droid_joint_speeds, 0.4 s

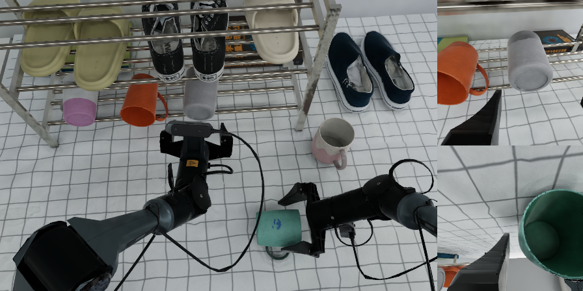R joints 7 97 -36 65 50 52, 225 -114 54, -1 69 -72, -100 4 5, 100. L joints -45 107 -55 -63 -41 39, 425 72 135, 92 -6 -38, -8 -100 -4, 99. Camera 8 31 837, 47 0 -88, -2 -100 -1

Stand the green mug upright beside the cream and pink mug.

[0.03, 0.04, 0.02, 0.07, -0.04, -0.06, 0.55, 0.00, 0.00, 0.00, 0.00, 0.00, -0.01, 0.00]
